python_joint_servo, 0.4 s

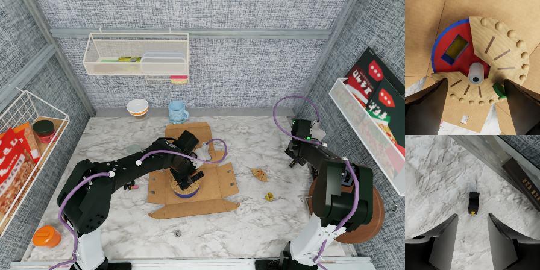R joints -12 105 69 -17 27 31, 415 -456 83, 43 -56 -71, -79 -61 1, 40. L joints -40 111 83 -43 3 20, 318 47 73, 22 -26 -94, -87 -50 -6, 76. Camera -76 -17 806, 65 -2 -76, -2 -100 1
right.servo_j([-0.206, 1.824, 1.202, -0.305, 0.474, 0.536])
right.gripper.move(0.040)
left.servo_j([-0.700, 1.939, 1.453, -0.754, 0.061, 0.355])
left.gripper.move(0.076)

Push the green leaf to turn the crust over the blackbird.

left.servo_j([-0.700, 1.923, 1.450, -0.760, 0.056, 0.347])
